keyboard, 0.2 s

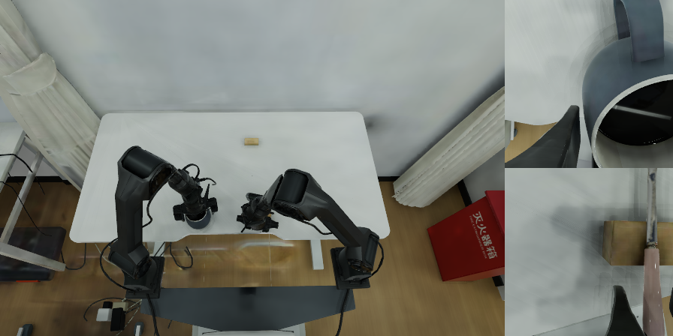R 36 1066 336, 13 98 15, 97 -9 -21, 38. L -188 1034 366, -1 100 -2, 97 2 25, 100. Camera 1101, 1 88 47, 100 -1 0

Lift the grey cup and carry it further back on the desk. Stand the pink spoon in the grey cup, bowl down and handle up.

R> r1 x1
